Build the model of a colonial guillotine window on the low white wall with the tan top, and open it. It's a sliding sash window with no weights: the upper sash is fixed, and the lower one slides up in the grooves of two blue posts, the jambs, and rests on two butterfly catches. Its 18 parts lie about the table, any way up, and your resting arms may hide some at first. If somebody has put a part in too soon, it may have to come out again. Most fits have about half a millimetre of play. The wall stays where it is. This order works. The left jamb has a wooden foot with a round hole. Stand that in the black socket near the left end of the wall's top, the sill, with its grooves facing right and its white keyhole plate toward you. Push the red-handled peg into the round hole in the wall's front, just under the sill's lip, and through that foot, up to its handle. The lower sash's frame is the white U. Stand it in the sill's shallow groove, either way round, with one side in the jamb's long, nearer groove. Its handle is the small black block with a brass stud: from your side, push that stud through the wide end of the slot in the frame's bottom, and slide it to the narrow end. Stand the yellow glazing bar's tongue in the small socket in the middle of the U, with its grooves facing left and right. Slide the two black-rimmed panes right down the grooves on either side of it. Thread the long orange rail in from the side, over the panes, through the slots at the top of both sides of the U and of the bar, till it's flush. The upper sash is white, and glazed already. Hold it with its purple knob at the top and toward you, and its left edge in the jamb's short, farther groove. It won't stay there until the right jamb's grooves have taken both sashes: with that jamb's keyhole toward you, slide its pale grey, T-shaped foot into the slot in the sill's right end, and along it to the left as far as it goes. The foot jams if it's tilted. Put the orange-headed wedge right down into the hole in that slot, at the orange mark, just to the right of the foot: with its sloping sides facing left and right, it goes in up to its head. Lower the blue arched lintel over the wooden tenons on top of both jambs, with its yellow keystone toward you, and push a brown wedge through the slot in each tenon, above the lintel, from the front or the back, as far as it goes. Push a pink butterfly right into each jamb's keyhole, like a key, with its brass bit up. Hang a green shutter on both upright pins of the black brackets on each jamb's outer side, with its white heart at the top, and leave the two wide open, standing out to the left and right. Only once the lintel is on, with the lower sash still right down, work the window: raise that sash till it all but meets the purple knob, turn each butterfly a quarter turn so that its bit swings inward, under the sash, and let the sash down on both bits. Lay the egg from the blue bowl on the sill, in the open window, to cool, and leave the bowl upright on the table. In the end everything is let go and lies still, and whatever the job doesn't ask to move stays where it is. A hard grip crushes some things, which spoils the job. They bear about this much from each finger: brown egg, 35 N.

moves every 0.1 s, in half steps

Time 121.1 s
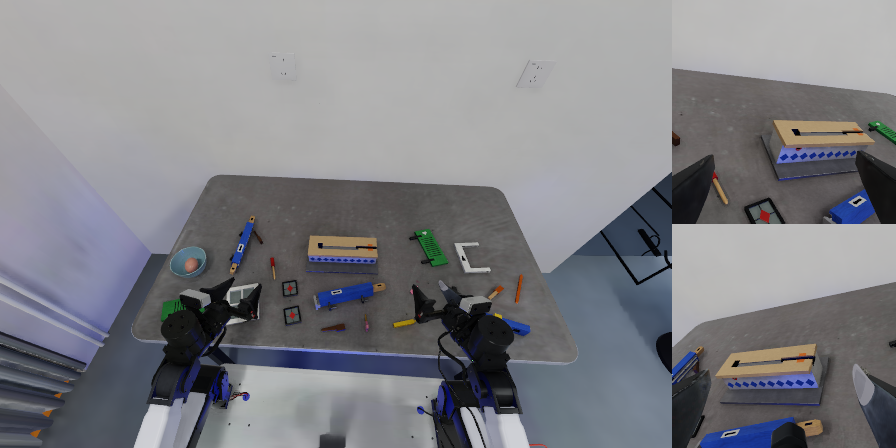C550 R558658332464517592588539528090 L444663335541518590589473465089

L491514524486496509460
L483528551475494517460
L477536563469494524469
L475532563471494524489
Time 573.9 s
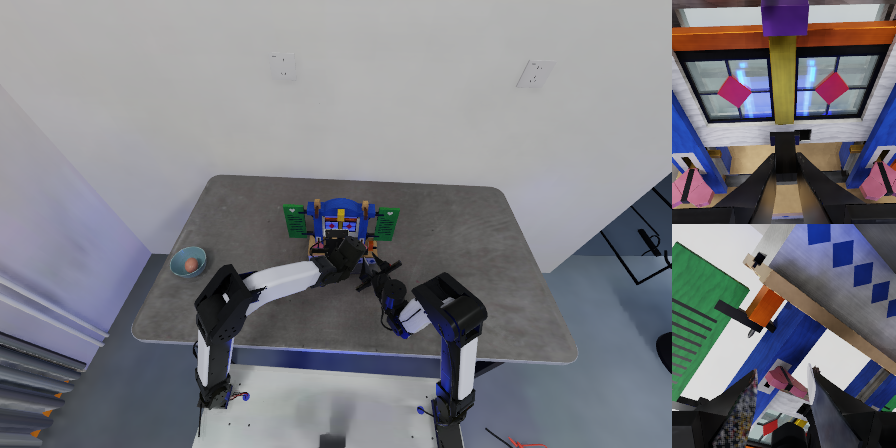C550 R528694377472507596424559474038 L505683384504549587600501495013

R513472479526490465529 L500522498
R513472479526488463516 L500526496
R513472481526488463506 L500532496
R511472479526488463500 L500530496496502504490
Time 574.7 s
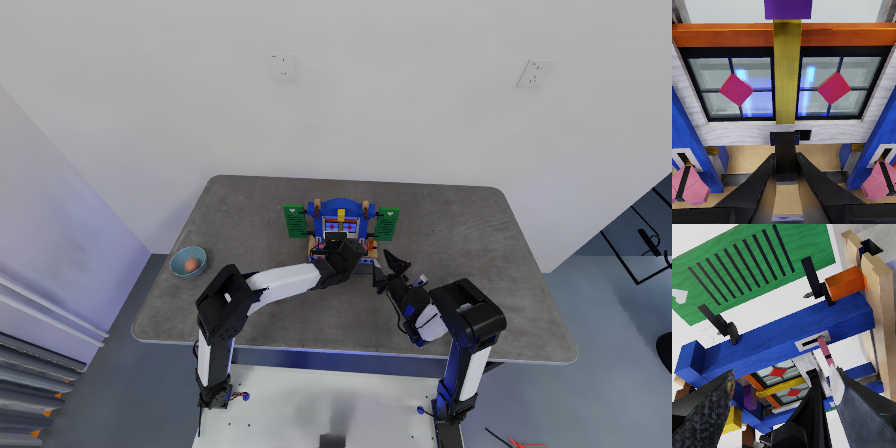C550 R535684370461492592461592491060 L505685384504548588600500496013

R511474477526488463500 L500522496494502504490
R511474477526488463500 L500520496494502504490
R511476477526488463500 L500512496
R511476477526488463500 L500508498
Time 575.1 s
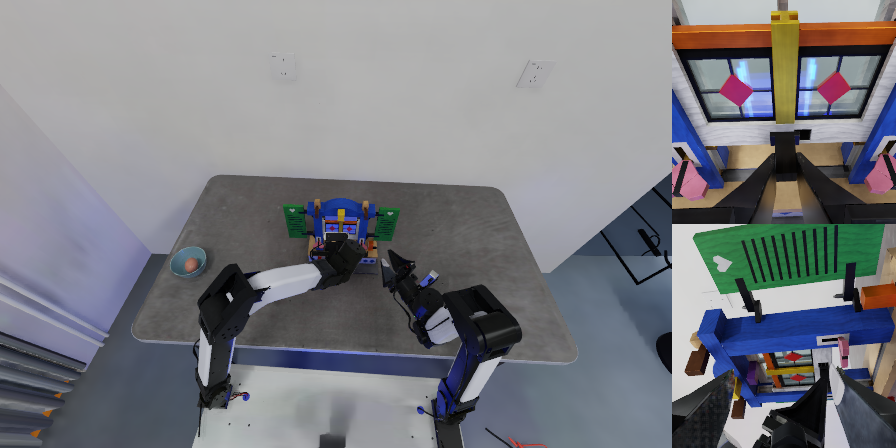C550 R539678367454487588483598505060 L505686384504549587600501496013

R509476478524488463500 L500508498
R509478478524488461500 L500506498
R509484478524488461500 L500506498
R509488479522488461500 L500504498
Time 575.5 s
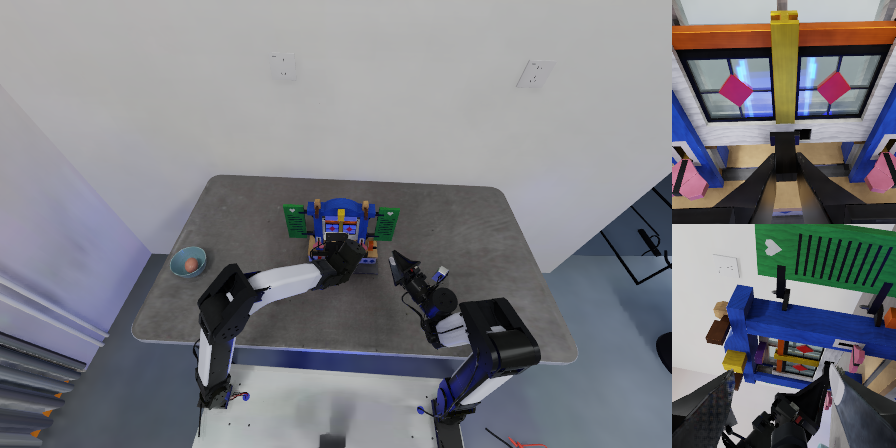C550 R542673363446485583505598521060 L505687384504549587600501495013

R507488482522488463500
R507492486522488463500 L500504498
R505494490524488463500
R505492490524490463500
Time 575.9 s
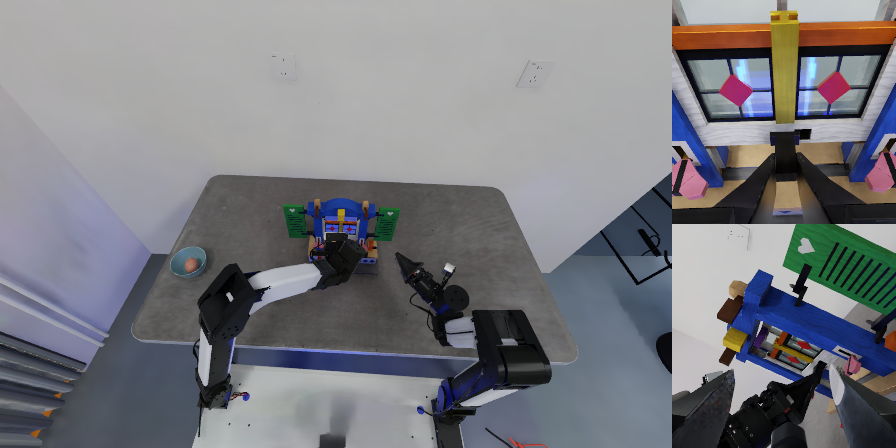C550 R545670361438486577525590536060 L505687384504549587600501495013

R507492490524490463500
R508494492524488463500
R508494492524488461500
R507494490524488463500
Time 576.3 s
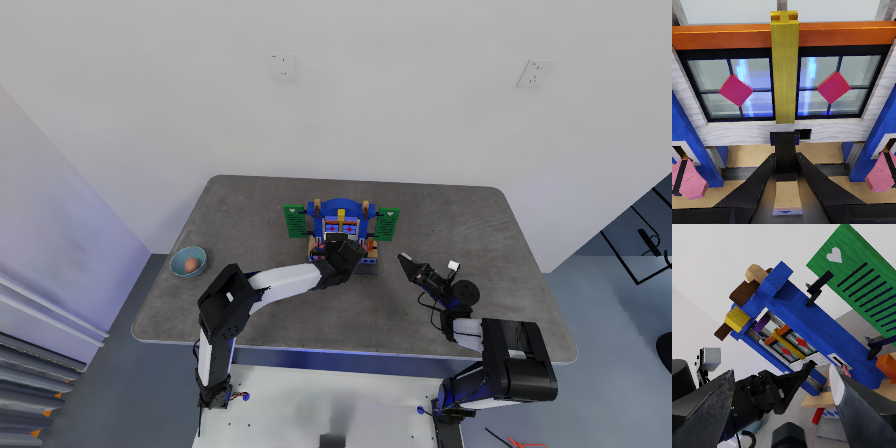C550 R547668360431490572542575551060 L505687384504549587600501495013

R507494490524488463500
R508496492522488463500
R508494492524488463500
R510496491522490463500
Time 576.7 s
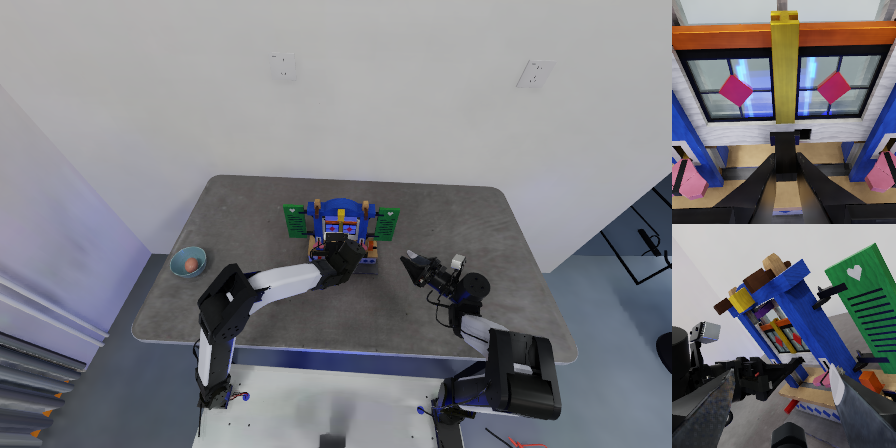C550 R550665359425496566554555564060 L505687384504549587600501495013

R510494491524490463500
R510494491522488463500
R509496489522488465500
R509496489520488467500
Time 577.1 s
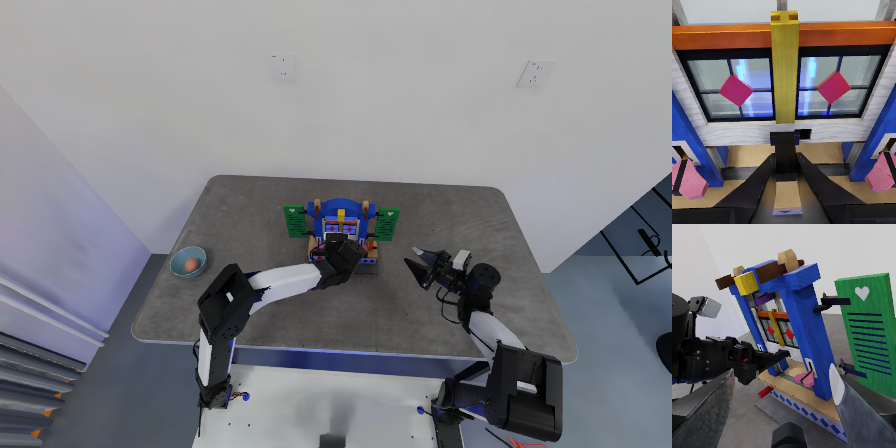C550 R553663358422504563560531573060 L505687384504549587600501495013

R507496490520488469500
R504498492515492477500
R504498492515492479500
R506494492515490477500
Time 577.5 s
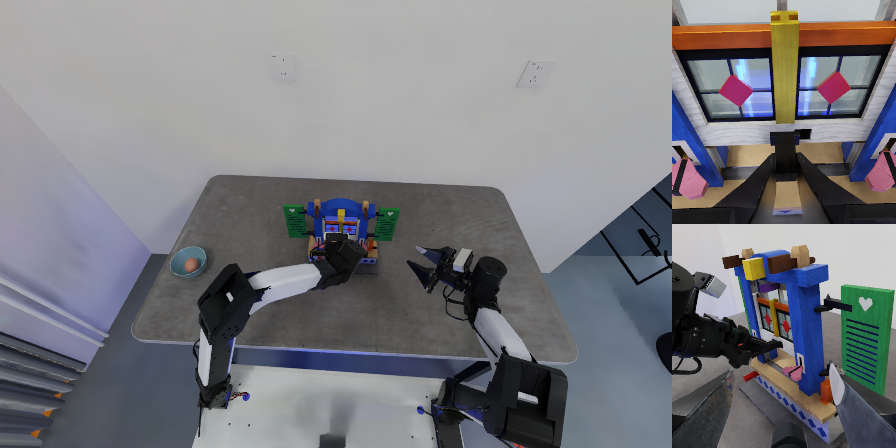C550 R554662357421510560561512578060 L505687384504549587600501495013

R505492490515490477500
R501498490507492488500
R498502494502496496500
R496500496
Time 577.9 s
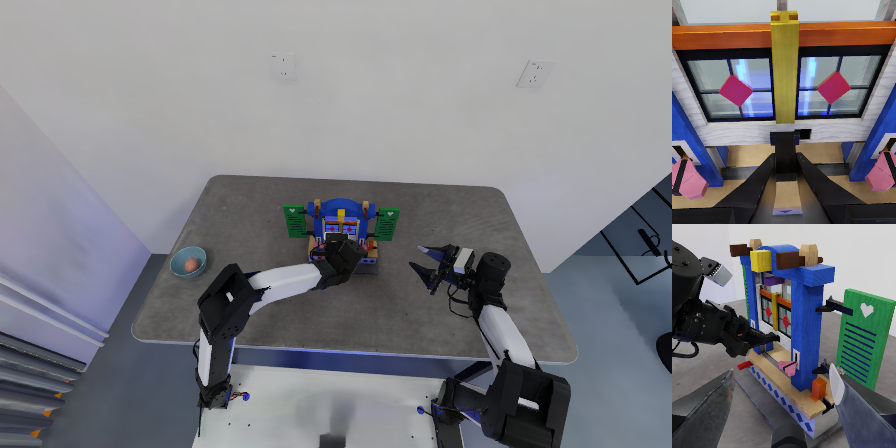C550 R555662357420513558559503580060 L505687384504550587600501495013

R498498498
R498498498
R498498498
R498498498
R498498498
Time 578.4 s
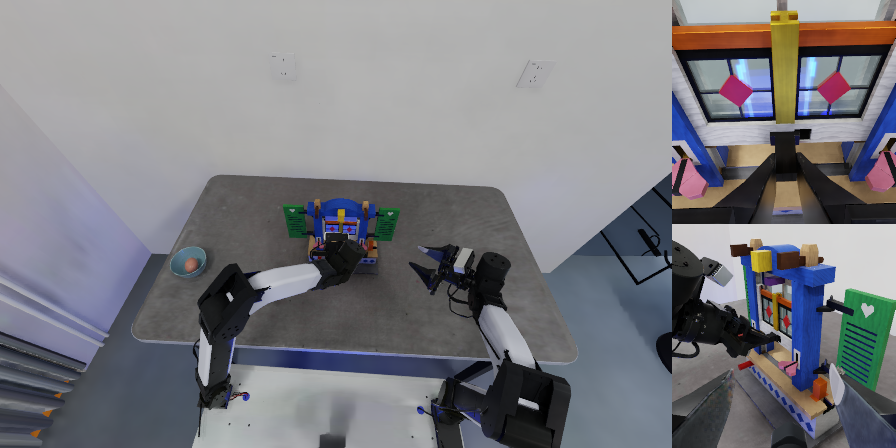C550 R555662357420513558559504581060 L505687384504550587600501495013

hold
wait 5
L500502498
L500504498
L500506498
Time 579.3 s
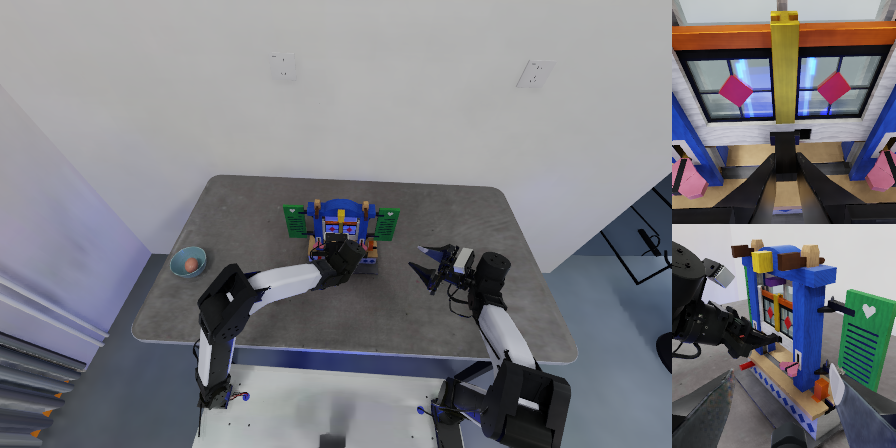C550 R555661356419513558559504581060 L505687384504550587600501495013

L500508500
L500506500
L500506498
L500504498
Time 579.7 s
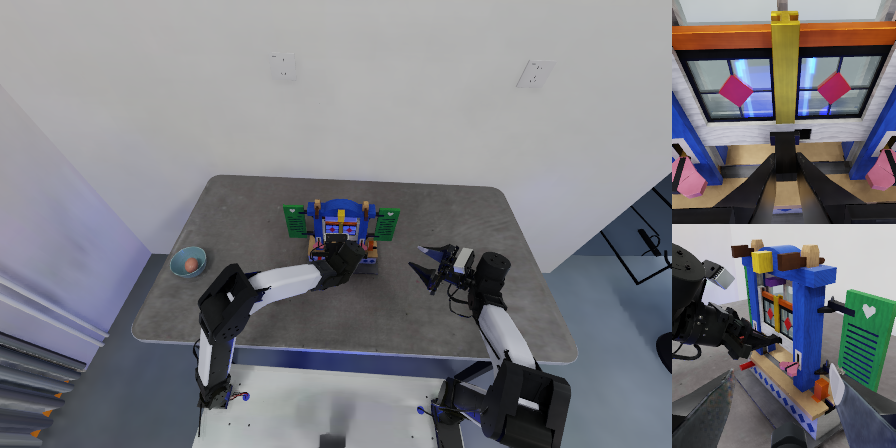C550 R555661356419513558559504581060 L505688384504549587600501495013

hold
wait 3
L500502500500500500514
L500502500500500500514
L500500502502500500511
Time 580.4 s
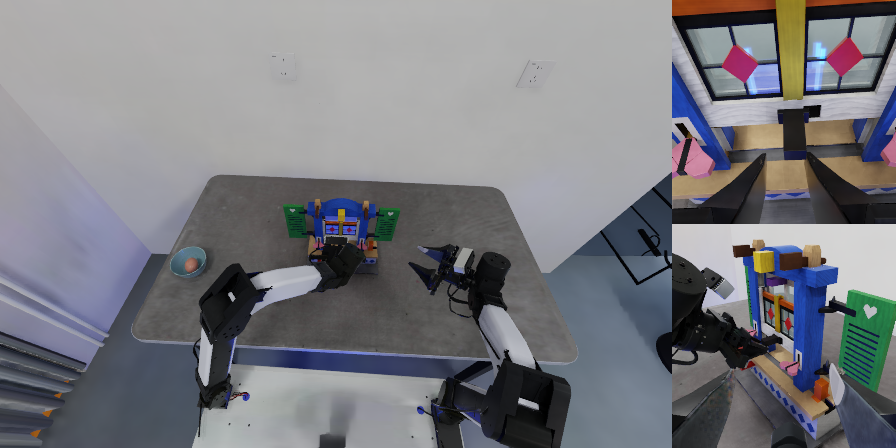C550 R555661356419513558559504581060 L503691382501553585600505495025

L511478509508500492500
L513474509507500490500
L510480507506502492500
L510486505504502492500
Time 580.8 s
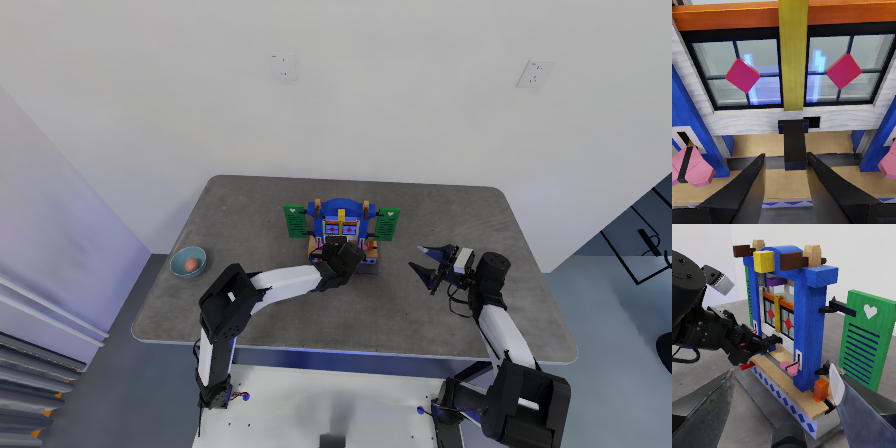C550 R555661356419513558559504581060 L504689384502550587600503496025

L508486492
L507484480
L503484472
L500488470
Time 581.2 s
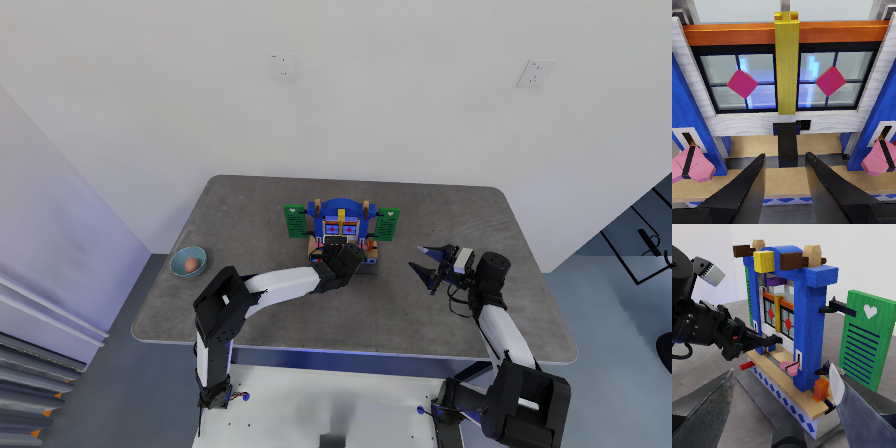C550 R555661356419513558559504581060 L505686381504549587600501495025

L489492479496496500500
L479496485496494498500
L467498488494490494540
L459496490492488492540
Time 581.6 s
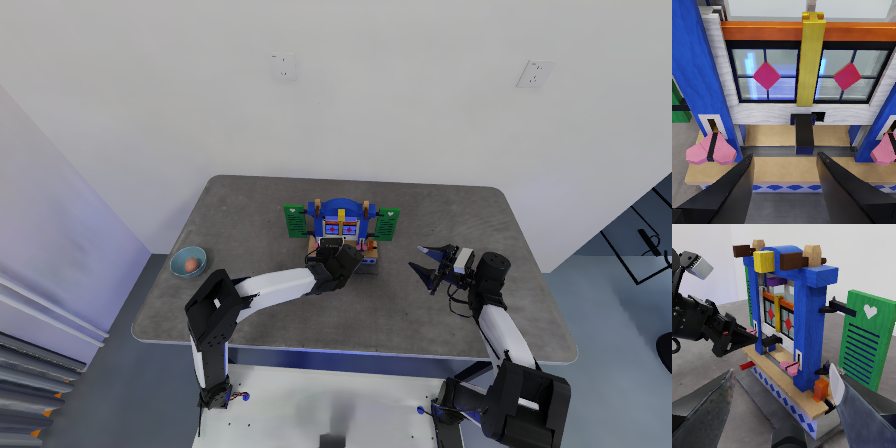C550 R555661356419513558559504581060 L500684378501551586600498500049

L451496489490484493528
L447498487489484491509
L437500483487480489500
L431500484485478487500
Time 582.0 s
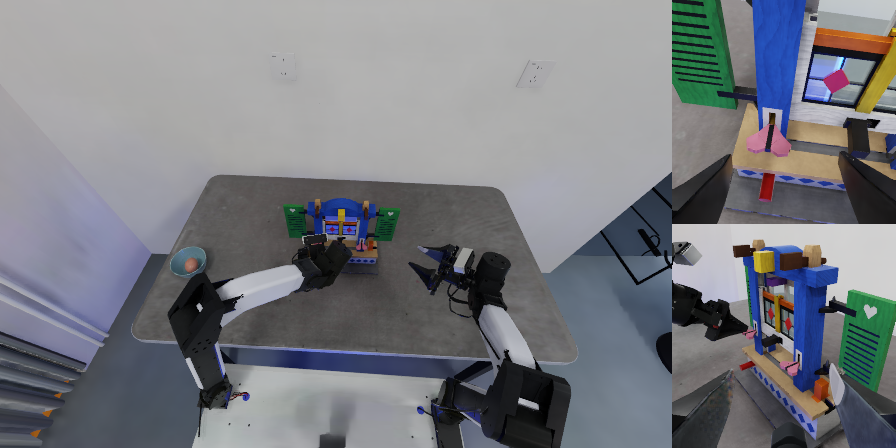C550 R555661356419513558559504581060 L489682376494556582599492513067

L427500482483476485500
L425502482483476485500
L437504483485480487500
L437504483485480487500
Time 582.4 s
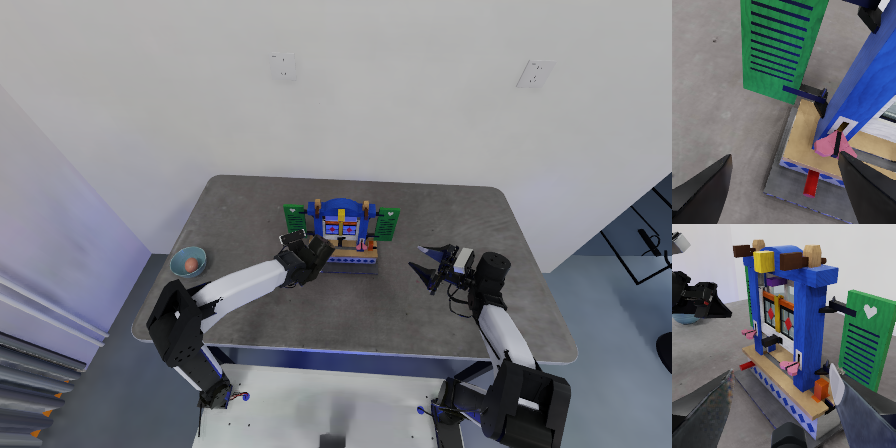C550 R555661356419513558559504581060 L476681374487564576594485529067

L433502482483480487500
L437500481485480489500
L437502481485480487500
L431502480485478487500
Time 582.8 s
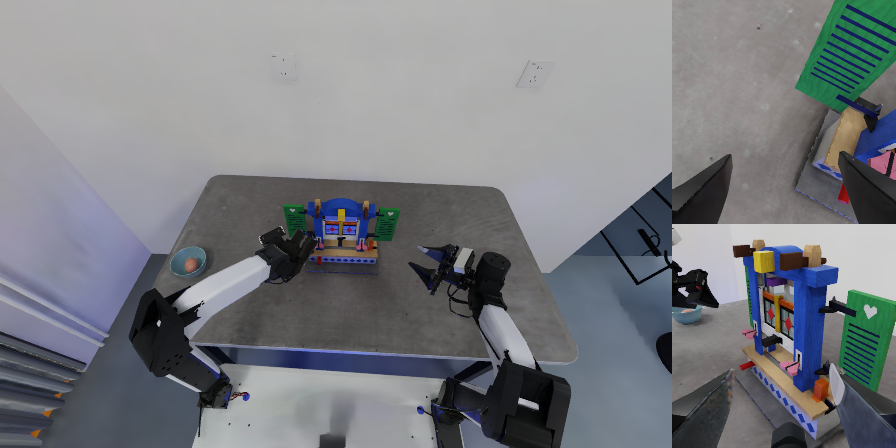C550 R555661356419513558559504581060 L463680372482571569588480544067

L437502481485480489500
L437502481485480487500
L433502480483478485500
L437498481485480487500
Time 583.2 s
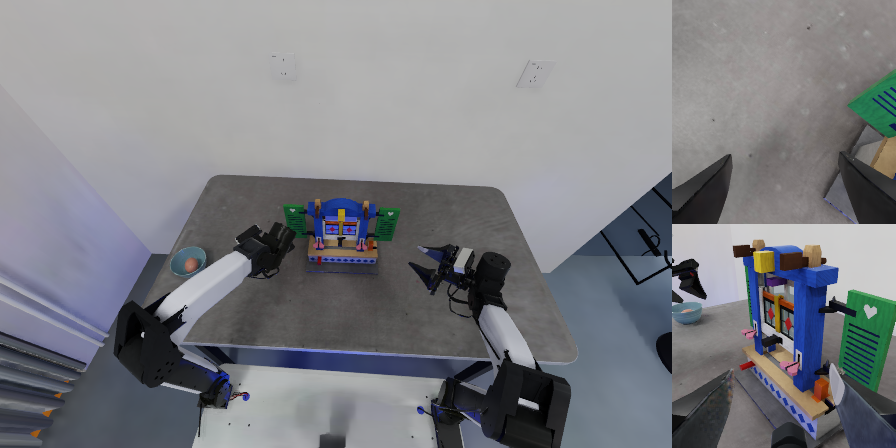C550 R555661356419513558559504581060 L449679369478577560578477558067

L439502481485480487500
L433504484485478487500
L441502487487482487500
L444508495485482487500
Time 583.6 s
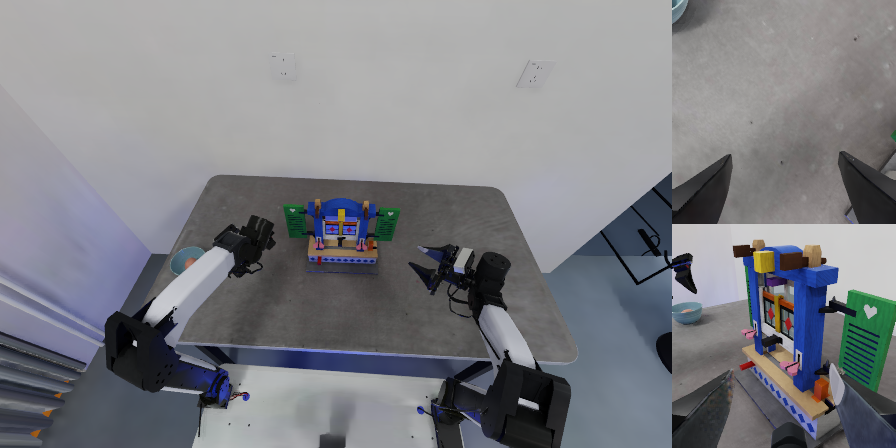C550 R555661356419513558559504581060 L437679367477583550566476571067

L440516501485480485500
L444518501485482487500
L444520503487482487500
L440522509487482487500
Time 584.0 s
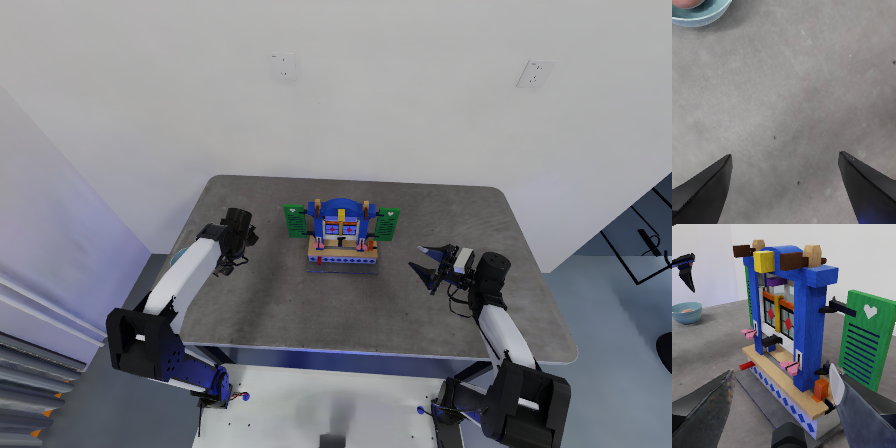C550 R555661356419513558559504581060 L424683369478589540553476582067

L442522509487482487500
L444520509485484487500
L440522509485482485500
L444522507485482487500
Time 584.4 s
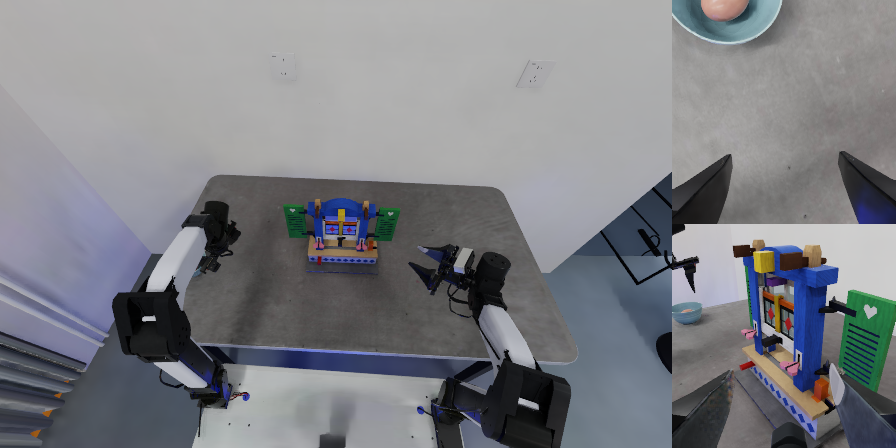C550 R555661356419513558559504581060 L412686372480593530538479590067

L446522505485482487500
L442522507487482485500
L444522505487482487500
L444522507487482487500
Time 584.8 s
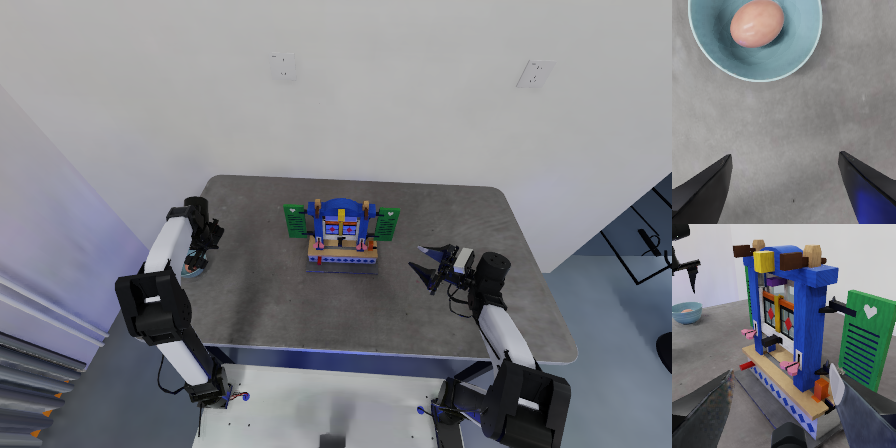C550 R555661356419513558559504581060 L399690374484596521524483596067

L442522509485480485500
L444522507485480485500
L446522505485480485500
L448520505487480485500
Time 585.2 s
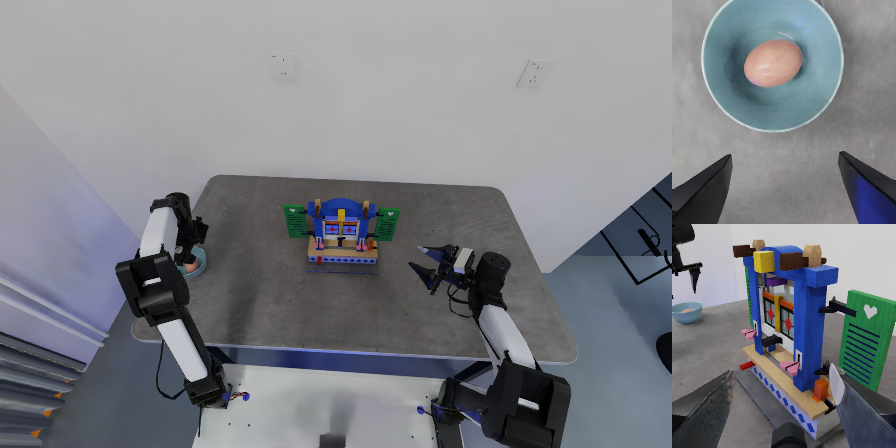C550 R555661356419513558559504581060 L387694377489599512509489599067

L452520503487482485500
L472514499489488489500
L480514497491490490500
L482512497491492490500
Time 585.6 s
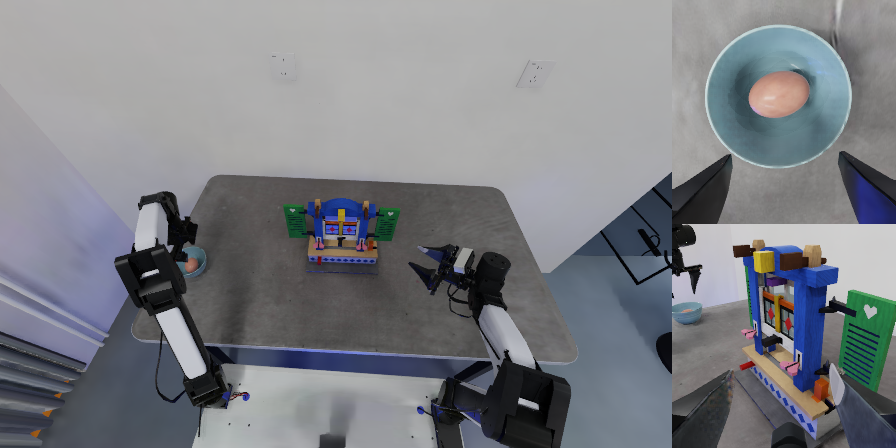C550 R555661356419513558559504581060 L380696379494600507500493600067

L480512497491490490500
L486512497492492492500
L492510496494494492500
L492508494494496492500
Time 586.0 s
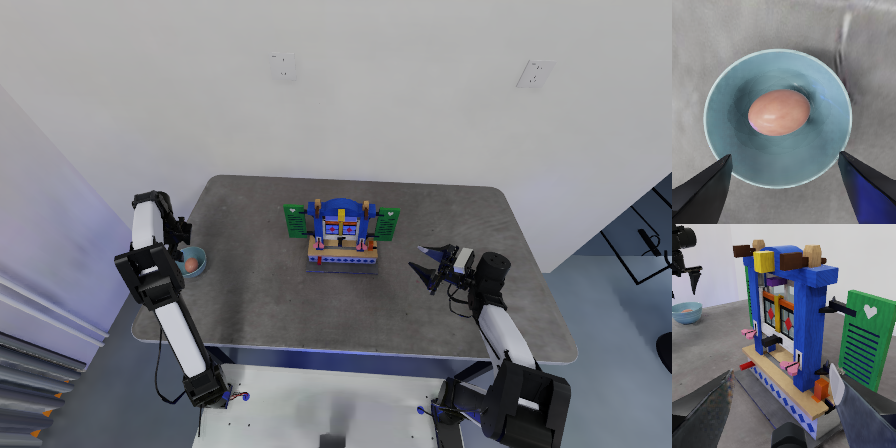C550 R555661356419513558559504581060 L375697380497600504495496600067

L492508494494496494500
L494510496494494494500
L494510496494494494500
L498508494496496494500
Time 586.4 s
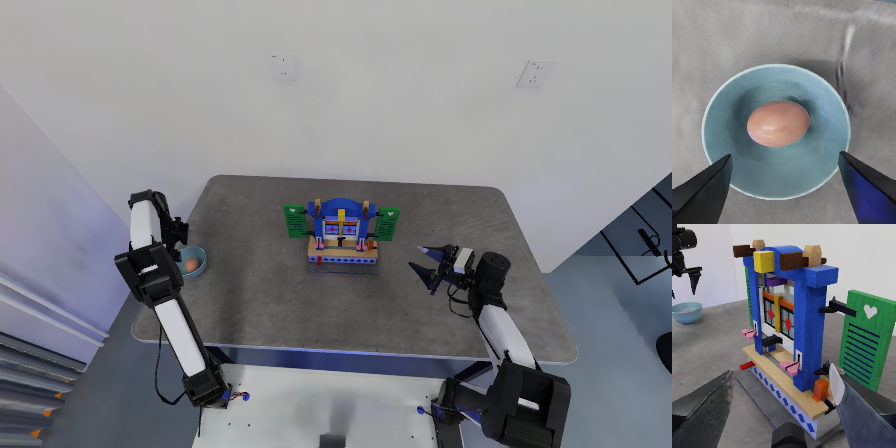C550 R555661356419513558559504581060 L373698380498600502492498600067

L504506492496498496500
L506504496
L508504496
L508504496
